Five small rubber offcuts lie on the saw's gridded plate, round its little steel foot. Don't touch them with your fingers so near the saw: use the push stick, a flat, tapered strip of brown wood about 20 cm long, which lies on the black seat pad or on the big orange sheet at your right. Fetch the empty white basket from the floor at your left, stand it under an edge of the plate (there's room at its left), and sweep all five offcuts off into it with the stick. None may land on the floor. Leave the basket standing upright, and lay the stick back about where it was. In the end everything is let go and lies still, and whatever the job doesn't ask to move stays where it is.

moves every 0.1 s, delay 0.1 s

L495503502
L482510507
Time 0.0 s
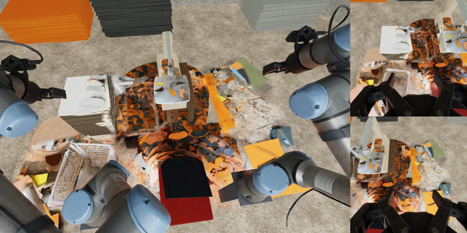C560 R602629379494587549599501511088 L382632350495587549600500510088

L463522514498501501500
L442536519497501501500
L425552521496502501500
L412567517497502501500
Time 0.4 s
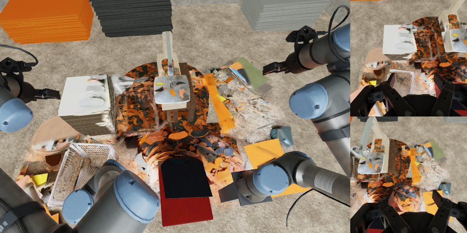C560 R602629379494587549599501511088 L364643356495588546600501509088

L405581511496502501500
L401594501496502500500
L402607490496503500500
L409617477496503500500
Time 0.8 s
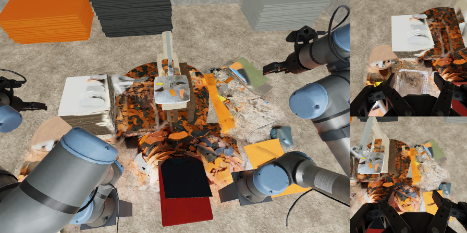C560 R602629379494587549599501511088 L329675357496590542600502506088

L420623465497503500500
L434625455497503499500
L450623449498504499500
L467619446498503499500
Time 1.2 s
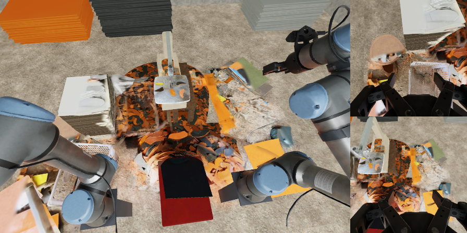C560 R602629379494587549599501511088 L304720342498592539600502501088

L482610446499503499500
L495599448500503498500
L504585453500503499500
L510571460500502499500
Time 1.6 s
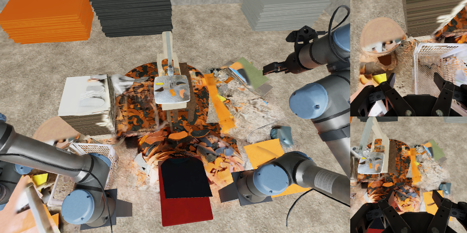C560 R602629379494587549599501511088 L300757324501592539600501497088

L513556469
L512540478501501499500
L509524487
L504511494
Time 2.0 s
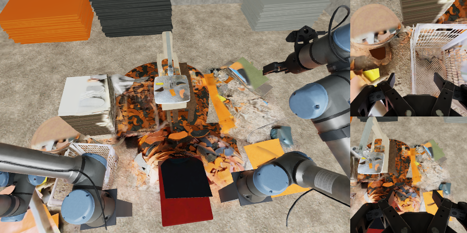C560 R602629379494587549599501511088 L304773315502592539600500496088

L501503498
hold
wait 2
L501507500497500499500
L501524499490501499500
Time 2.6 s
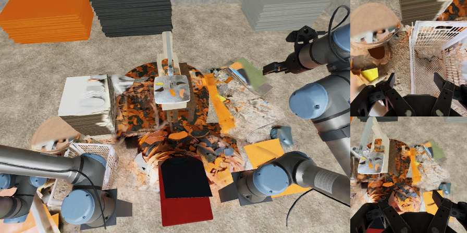C560 R602629379494587549599501511088 L304775314502593537600499496088

L502546499482501498500
L502560499476501500500
L503562499475499501500
L503553499477499503500
